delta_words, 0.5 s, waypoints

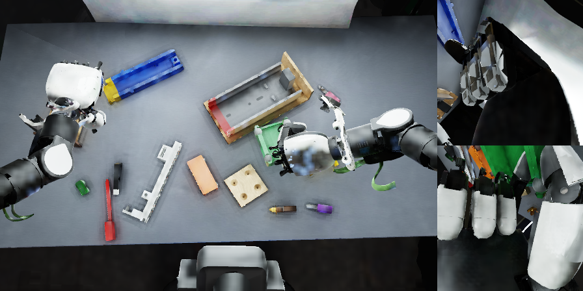R 158 808 256, -5 99 15, 95 0 31, 10, tips 39 88 66, 40 54 72, 25 72 4, 39 72 -9, 55 69 -26. L -280 739 328, 46 87 19, 2 -22 97, 33, tips 30 -99 70, 31 -43 70, 17 -69 6, 32 -69 -7, 46 -70 -20. Camera 867, -2 96 29, 100 2 0

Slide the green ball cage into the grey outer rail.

R left 114 up 112 away 86 tipaway 6 cw 25 tipleft 8 close 10 L tipaway 0 open 7t500500500i500499500
